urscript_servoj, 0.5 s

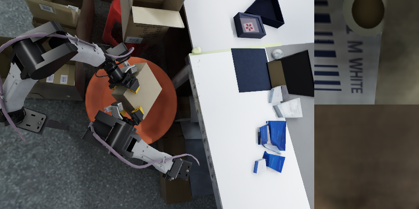R joints 81 146 56 -25 75 65, 195 -89 -73, 94 -26 -24, 2 -65 76, 94. L joints -37 132 71 -13 51 -38, 257 -44 -32, -32 -72 -62, 3 -66 75, 85. Camera 36 -60 810, 24 -15 -96, 31 -93 22
servoj([1.4154, 2.5449, 0.9725, -0.4445, 1.3168, 1.1258]) # right
rq_move(0) # right
servoj([-0.6521, 2.3072, 1.2419, -0.2304, 0.8818, -0.6603]) # left
rq_move(26) # left

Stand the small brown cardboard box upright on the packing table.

servoj([1.3607, 2.4865, 0.9049, -0.1860, 1.3611, 0.8552]) # right
servoj([-0.6521, 2.3072, 1.2400, -0.2305, 0.8810, -0.6605]) # left
rq_move(45) # left
